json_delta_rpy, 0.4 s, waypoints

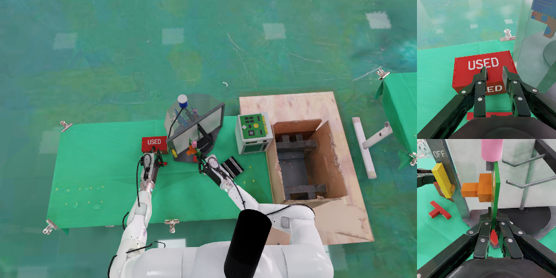R 508 112 140, 73 57 -38, 58 -81 -10, 4. L 544 336 125, 89 -3 -46, -6 -100 -6, 26. Camera 53 59 1468, 38 0 -93, -2 -100 -1

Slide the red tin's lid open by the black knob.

{"right": {"position": {"x": 0.1, "y": 0.5, "z": 1.1}, "rotation": {"roll": 0.2, "pitch": 0.0, "yaw": -0.1}, "grip": 0.00}, "left": {"position": {"x": 13.1, "y": 18.8, "z": -5.3}, "rotation": {"roll": -3.4, "pitch": 2.6, "yaw": 6.0}, "grip": 0.28}}
